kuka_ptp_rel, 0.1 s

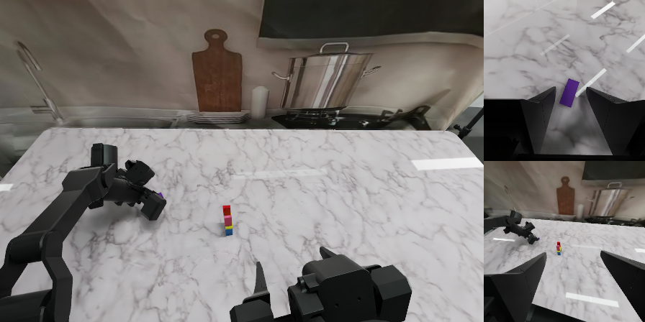R joints 41 56 59 -31 25 13, 283 -75 296, 88 21 -42, 22 -98 -1, 86. L joints 10 145 122 -42 24 42, 583 252 18, 45 -34 -83, -61 -79 -1, 47. Camera 165 -6 621, 68 -1 -73, -1 -100 0

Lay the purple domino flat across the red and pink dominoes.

R: GRIP(86.0)
L: PTP_REL {A1 0.01, A2 0.05, A3 -0.37, A4 0.41, A5 0.00, A6 0.02}
L: GRIP(48.4)
